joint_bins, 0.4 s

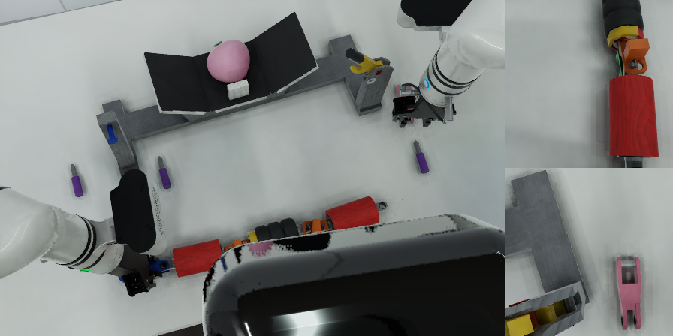R joints 41 86 -131 -71 -121 -69 -128, 372 -275 47, 13 -3 -99, -22 -98 0, 30. L joints -23 -89 130 90 117 64 -128, 247 161 29, -1 -30 -95, -100 1 0, 16. Camera 16 71 922, 36 -9 -93, -24 -97 0

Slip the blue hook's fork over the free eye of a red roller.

128 128 128 128 128 128 128 142 127 127 129 128 130 128 126 0
